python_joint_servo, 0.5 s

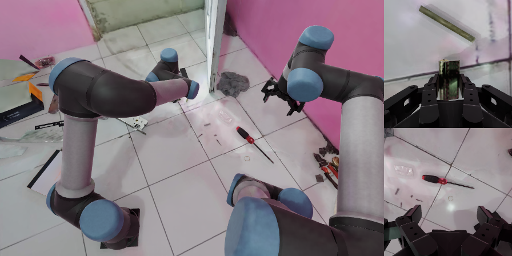R joints -205 -116 116 -90 -89 18, 332 -307 314, -1 2 -100, -68 -74 -1, 85. L joints -211 -52 92 -129 -90 48, 637 84 20, -1 0 -100, -98 -20 1, 31. Camera -122 30 956, 51 -3 -86, -6 -100 0
right.servo_j([-3.579, -2.027, 2.033, -1.564, -1.553, 0.307])
right.gripper.move(0.085)
left.servo_j([-3.676, -0.913, 1.604, -2.258, -1.572, 0.835])
left.gripper.move(0.031)

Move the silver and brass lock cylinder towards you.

left.servo_j([-3.675, -0.955, 1.584, -2.197, -1.572, 0.835])
left.gripper.move(0.000)
